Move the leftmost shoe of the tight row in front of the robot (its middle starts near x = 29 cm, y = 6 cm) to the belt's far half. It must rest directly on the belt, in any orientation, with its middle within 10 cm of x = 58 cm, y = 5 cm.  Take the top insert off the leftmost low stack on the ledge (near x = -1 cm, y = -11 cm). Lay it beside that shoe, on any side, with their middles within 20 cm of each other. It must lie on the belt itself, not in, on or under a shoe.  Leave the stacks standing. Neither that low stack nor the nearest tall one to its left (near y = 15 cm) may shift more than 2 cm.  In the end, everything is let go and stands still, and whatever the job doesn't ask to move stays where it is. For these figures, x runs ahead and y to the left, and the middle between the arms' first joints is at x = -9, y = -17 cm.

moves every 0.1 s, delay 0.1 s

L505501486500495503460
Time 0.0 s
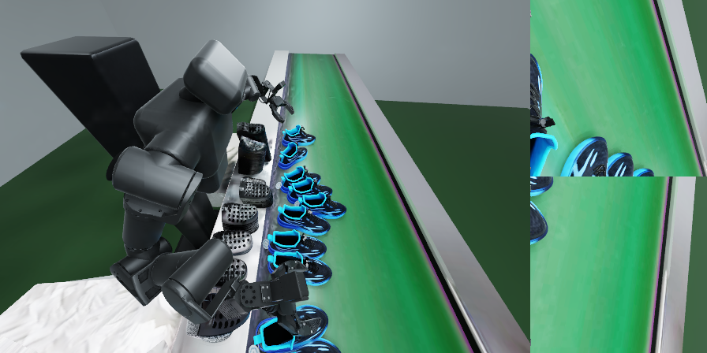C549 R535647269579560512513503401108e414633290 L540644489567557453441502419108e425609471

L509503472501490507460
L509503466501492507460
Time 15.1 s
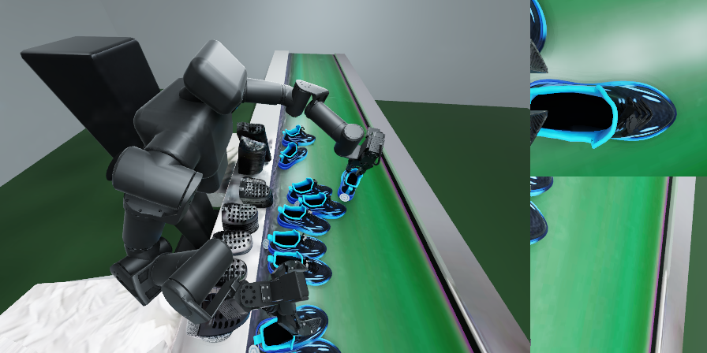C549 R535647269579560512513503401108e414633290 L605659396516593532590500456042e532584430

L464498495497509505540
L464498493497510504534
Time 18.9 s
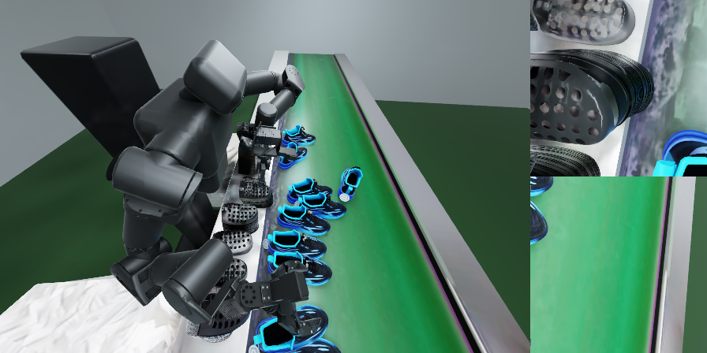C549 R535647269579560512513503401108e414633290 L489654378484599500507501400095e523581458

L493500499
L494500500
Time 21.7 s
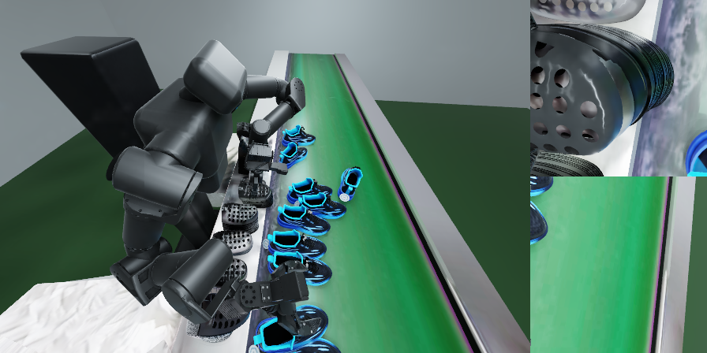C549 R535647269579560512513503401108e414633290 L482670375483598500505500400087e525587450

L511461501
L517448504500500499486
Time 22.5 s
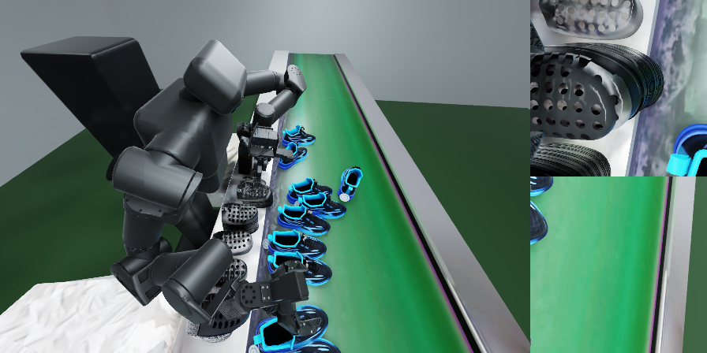C549 R535647269579560512513503401108e414633290 L487655376483599499505500400065e525580455

hold
L496505499500499500540
L492510499500497500540
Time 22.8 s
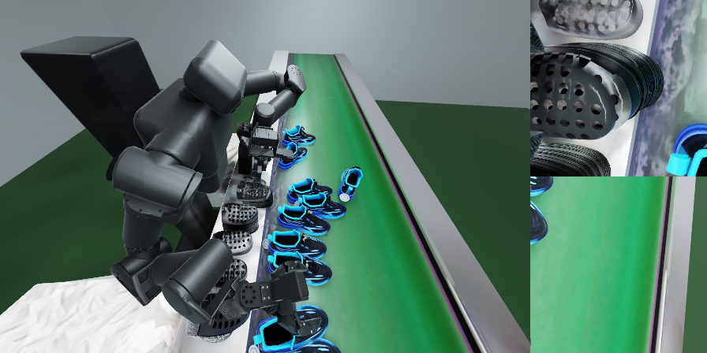C549 R535647269579560512513503401108e414633290 L487655376484599499506500400073e525580454

L487518499500498501531
L485523499500500501513
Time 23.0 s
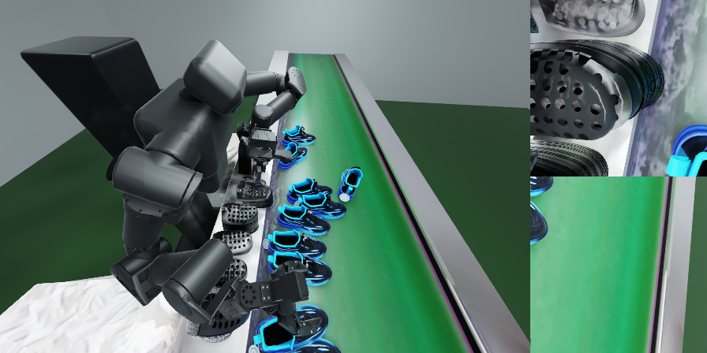C549 R535647269579560512513503401108e414633290 L485658375484599498508499400103e525582453

L488527500
L491528500
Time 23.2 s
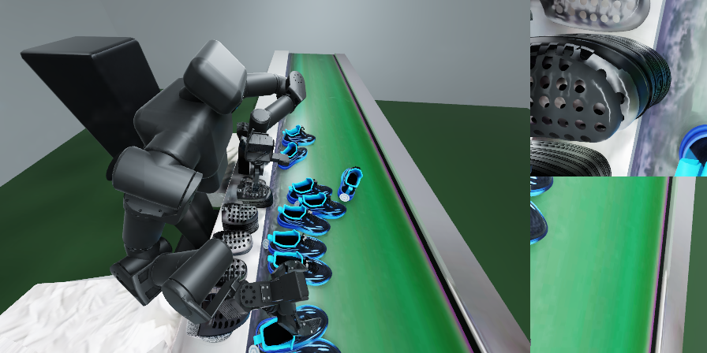C549 R535647269579560512513503401108e414633290 L483663375484599498507499400106e525585451

L494526500
L494524500
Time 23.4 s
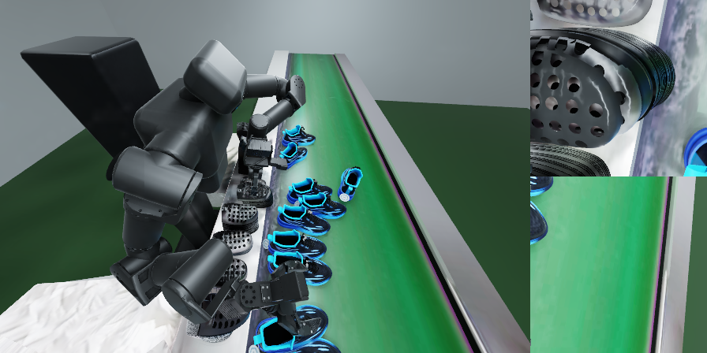C549 R535647269579560512513503401108e414633290 L482668374484599498507499400106e526587449

L496519500
L496514501
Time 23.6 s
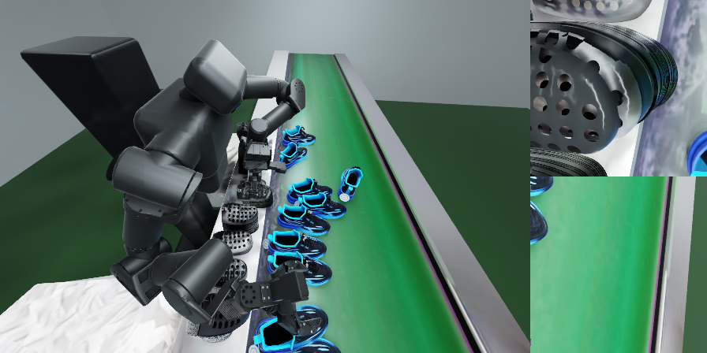C549 R535647269579560512513503401108e414633290 L481672374483599498507500400106e525589448

L498507500501500500493
L498503501501500500493
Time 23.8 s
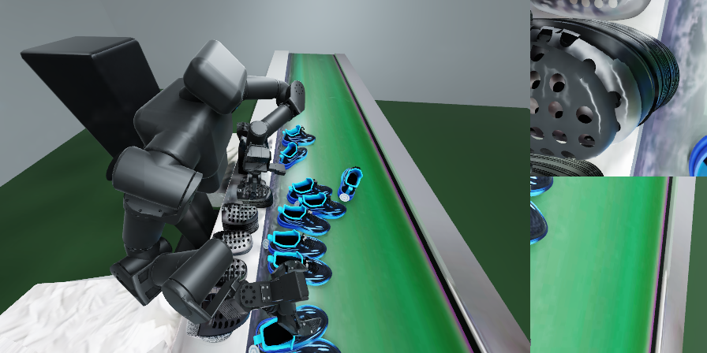C549 R535647269579560512513503401108e414633290 L480674374483599499507500400105e526590447

L500501500500500500486
L500501501500500500486
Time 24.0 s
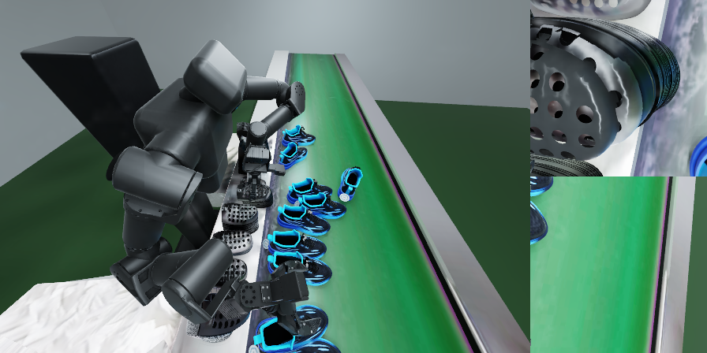C549 R535647269579560512513503401108e414633290 L480674374484599499507500400098e526590447

L500500500500500500486
L500500501500499500486
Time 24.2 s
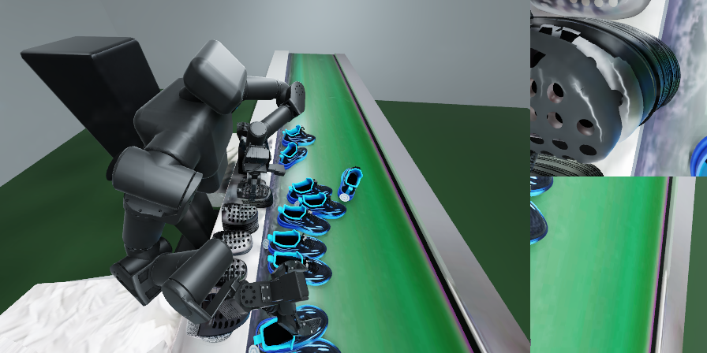C549 R535647269579560512513503401108e414633290 L480674374484599499507500400088e526590447

L500500501500499501486
L499501501500500501486
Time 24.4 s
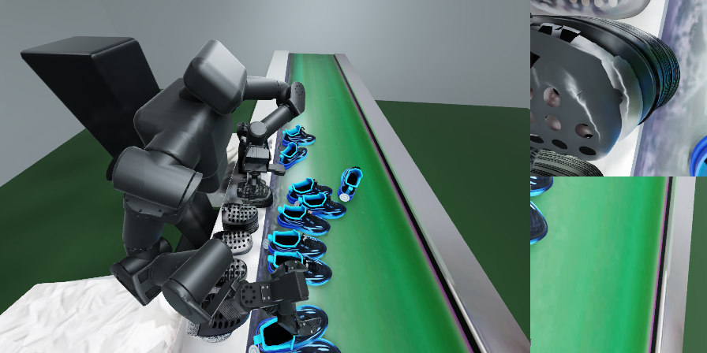C549 R535647269579560512513503401108e414633290 L480674374484599499507500400082e525590447

L500501500500500500486
L500501500500500500493
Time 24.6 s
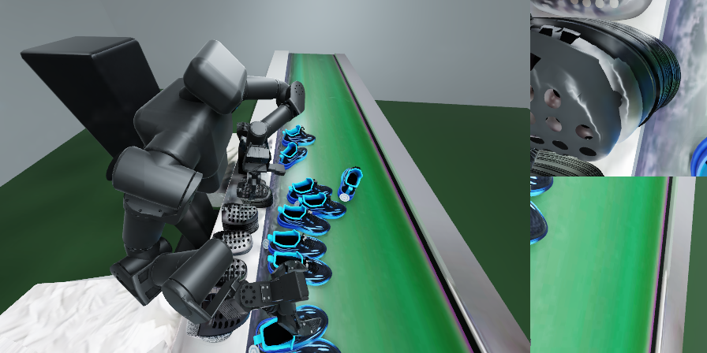C549 R535647269579560512513503401108e414633290 L480674374483599499507500400082e525590448

L500501500500500500493
L500498500500500500493
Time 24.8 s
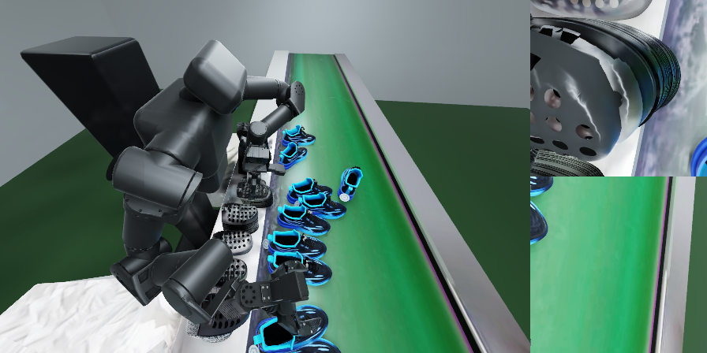C549 R535647269579560512513503401108e414633290 L480674374483599499507500400082e525590448

L500495500
L500490500
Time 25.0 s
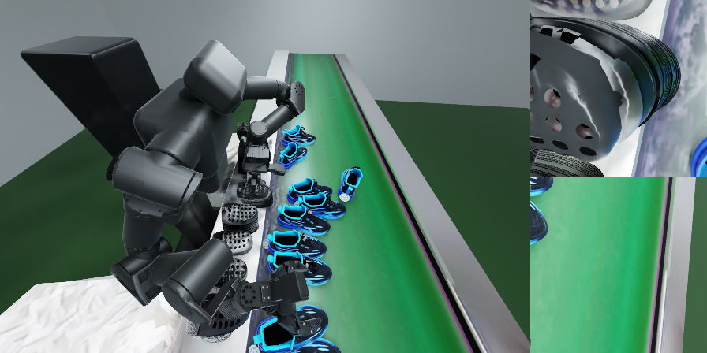C549 R535647269579560512513503401108e414633290 L480673375483599499507500400082e525590448

L501487500
L504481501e503488502
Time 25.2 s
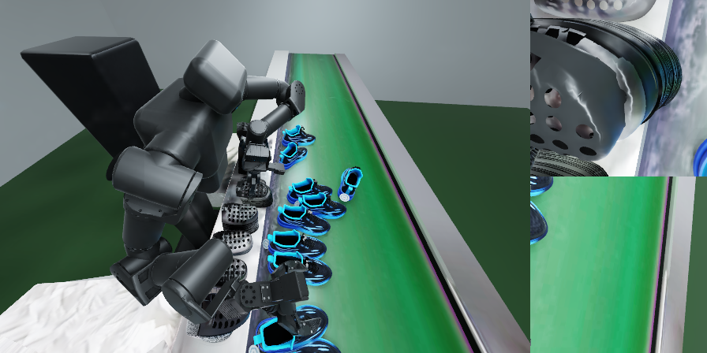C549 R535647269579560512513503401108e414633290 L480671375483599499507500400081e526589448

L505476501e503486504
L512463501
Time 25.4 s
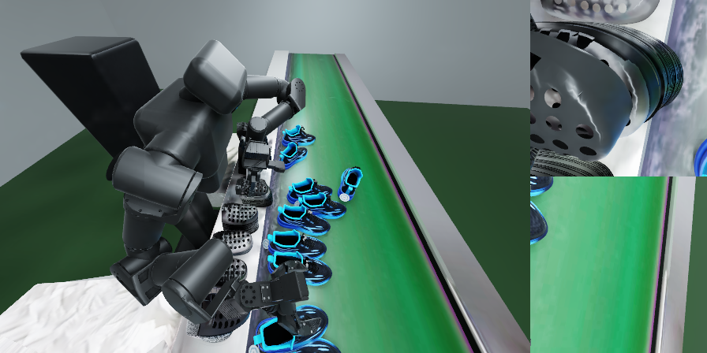C549 R535647269579560512513503401108e414633290 L480666375483598499507500400081e526586449

L516452503
L514467499
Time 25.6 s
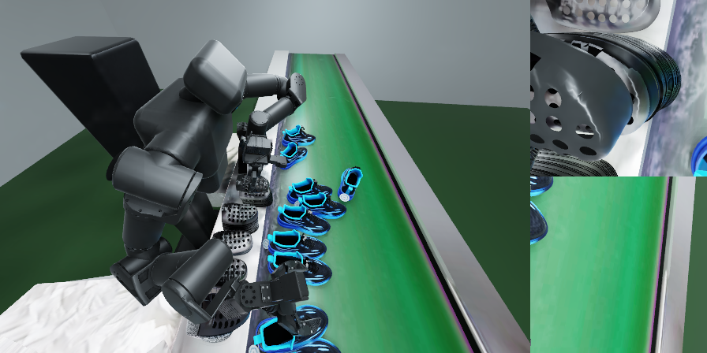C549 R535647269579560512513503401108e414633290 L482657377482598500507501400081e526583451

L509488497
hold
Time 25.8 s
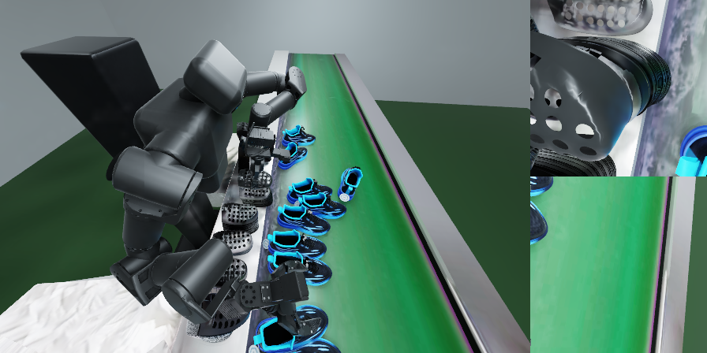C549 R535647269579560512513503401108e414633290 L484655376483599499507500400081e525581453

hold
hold
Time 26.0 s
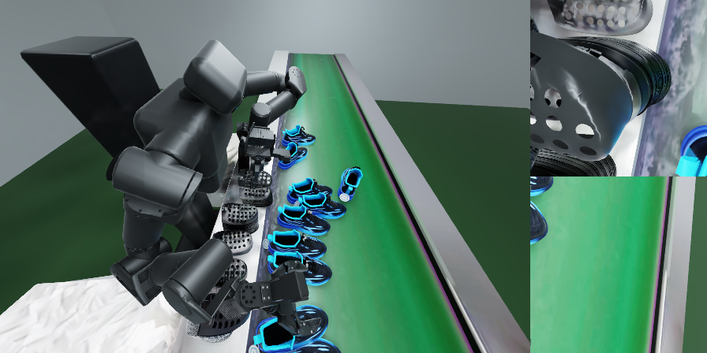C549 R535647269579560512513503401108e414633290 L484654376483599499507500400081e525580454

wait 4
L511503510500497500490
L522505519499495499490
L526507523499493499490
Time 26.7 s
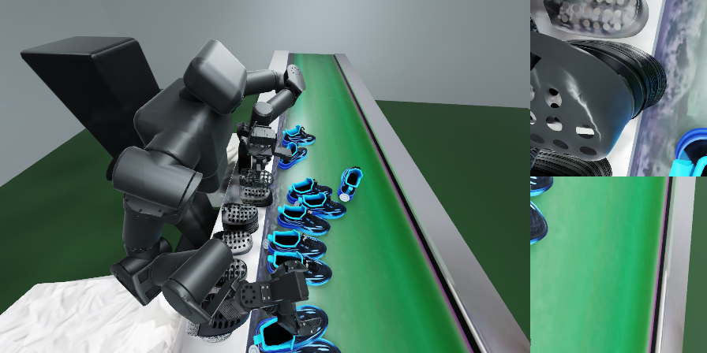C549 R535647269579560512513503401108e414633290 L488655379484599497510499401081e521579460

L526507523499494499490
L527507524499494499490
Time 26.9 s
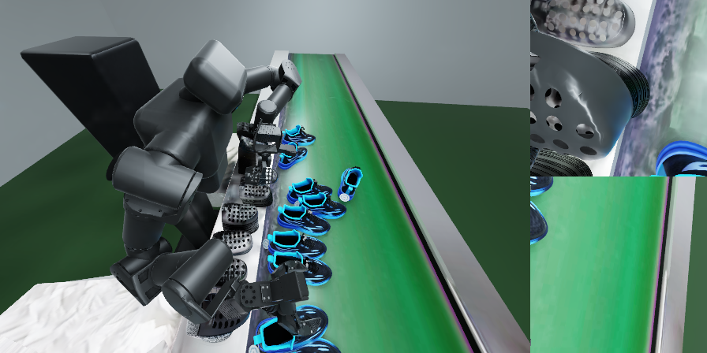C549 R535647269579560512513503401108e414633290 L493656384484599496514498401081e515576469

L526507523499494499490e469498530
L526507522499494499490e470500525
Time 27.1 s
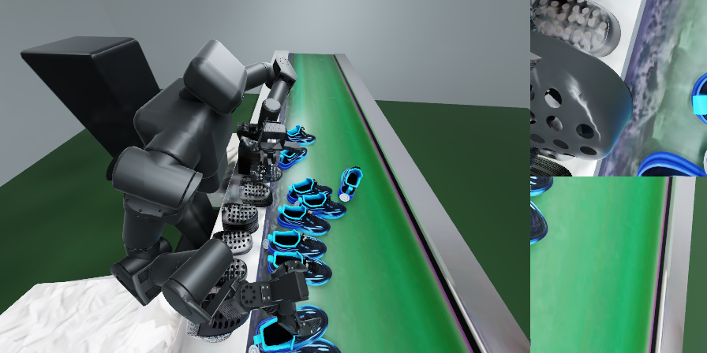C549 R535647269579560512513503401108e414633290 L499658388485599494517497402081e509575475

L527508523499494500490
L526508521499494500490
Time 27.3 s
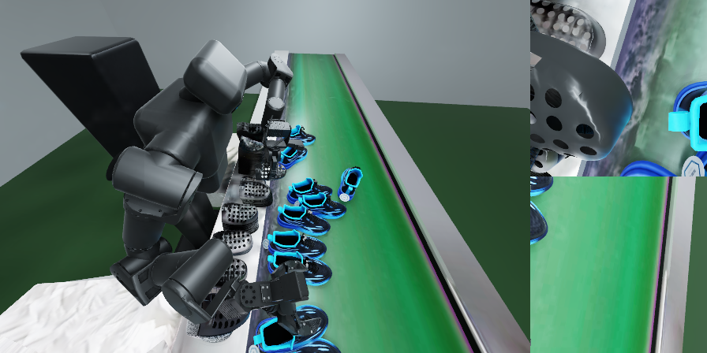C549 R535647269579560512513503401108e414633290 L504659393486599493521496402081e504575479

L527508521499493499490
L528508522499493499490
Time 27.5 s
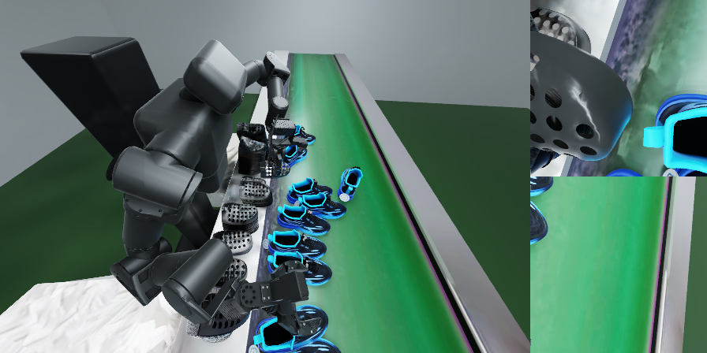C549 R535647269579560512513503401108e414633290 L509661397486599492525495403081e499574482

L527507522499494499490
L528508521499494499490
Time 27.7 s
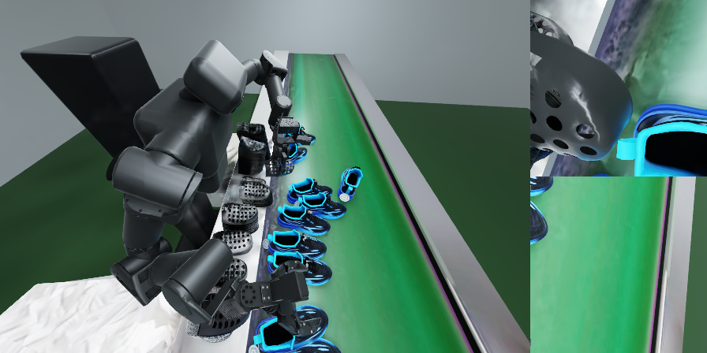C549 R535647269579560512513503401108e414633290 L514662401487599491529495404081e496573484

L529508521499493499490
L528508520499493499490
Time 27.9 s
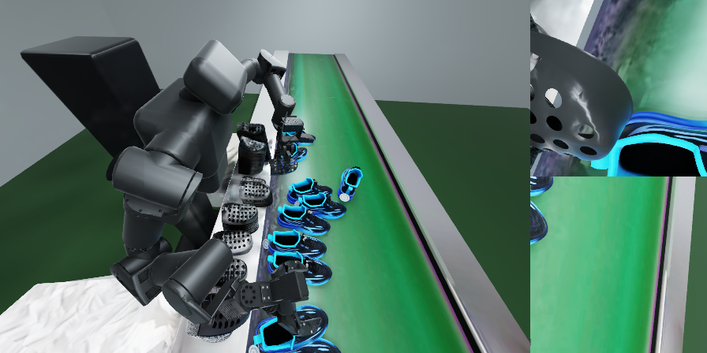C549 R535647269579560512513503401108e414633290 L520664405488599489533494406081e494573486

L528508520498493498490
L529509520498493498490
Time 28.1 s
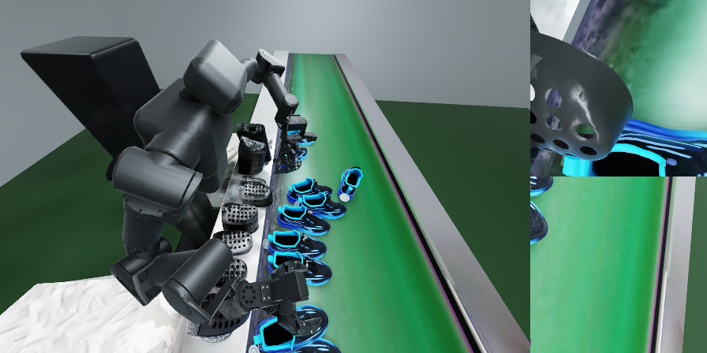C549 R535647269579560512513503401108e414633290 L525665409489599487537492408081e492573486

L528509520499493499490
L528510519499492499490
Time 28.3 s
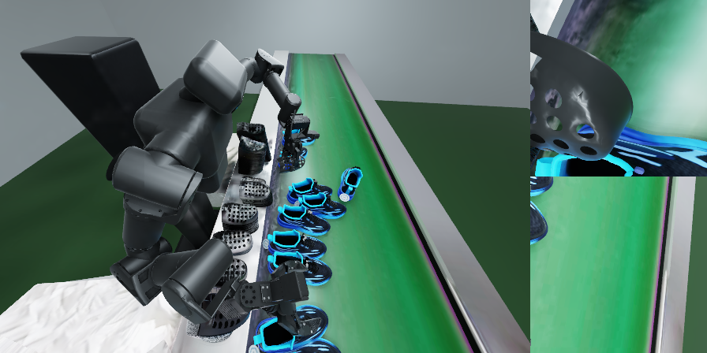C549 R535647269579560512513503401108e414633290 L531667413491599486542491410081e491573487

L530511518498492499490e499507500
L528511517498492499490e501508499
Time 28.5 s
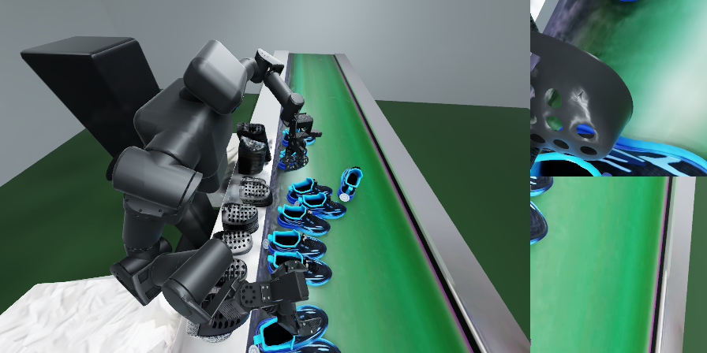C549 R535647269579560512513503401108e414633290 L538669417493599484546489412081e491574487

L526513516498491499490
L527514516499491499490
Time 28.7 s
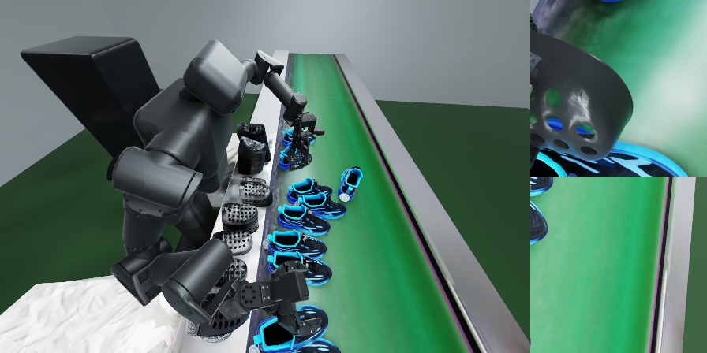C549 R535647269579560512513503401108e414633290 L543671420495598482552487415081e492575486

L527513514499492500490
L528514512498492500490
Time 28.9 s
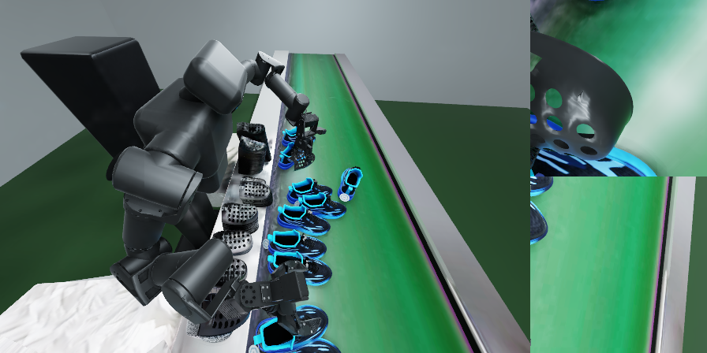C549 R535647269579560512513503401108e414633290 L549673423497598481557487419081e493575486

L530516511497490499490
L528516511498490499490
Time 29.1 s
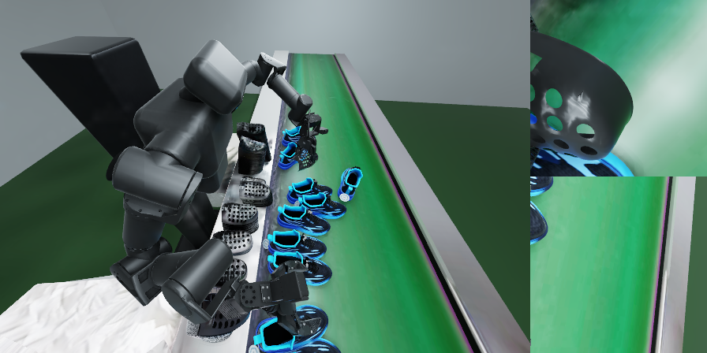C549 R535647269579560512513503401108e414633290 L556676425499598479562484423081e496576484

L527517509499491499490
L529519507498491499490e511517490
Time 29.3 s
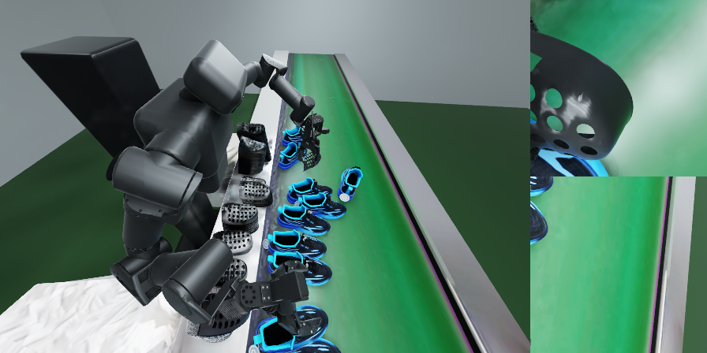C549 R535647269579560512513503401108e414633290 L561679427501598478567483428081e498578483

L528519506498492499490e510520490
L527520505498492499490
